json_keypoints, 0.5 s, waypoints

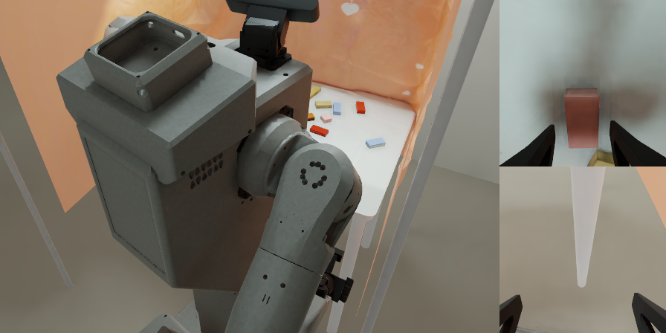R 239 -165 -192, 78 14 -61, 18 -98 0, 89. L 476 271 31, 0 0 -100, -60 80 0, 44. Base. Head 22 52. Camera -485 -474 912, 56 49 -67, 66 -76 0
{"right": {"points": [145.3, -182.2, -118.3, 228.7, -111.3, -191.8, 248.4, -218.9, -191.9]}, "left": {"points": [476.1, 271.6, 151.2, 457.0, 297.0, 31.1, 495.9, 245.6, 31.3]}, "base": [0.0, 0.0, 0.000], "head": [0.384, 0.905]}

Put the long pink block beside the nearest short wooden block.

{"right": {"points": [146.0, -182.1, -119.3, 229.5, -111.6, -193.0, 249.2, -219.1, -192.6]}, "left": {"points": [476.4, 271.9, 137.4, 458.7, 295.7, 17.3, 495.4, 247.8, 17.6]}, "base": [0.0, 0.0, 0.001]}
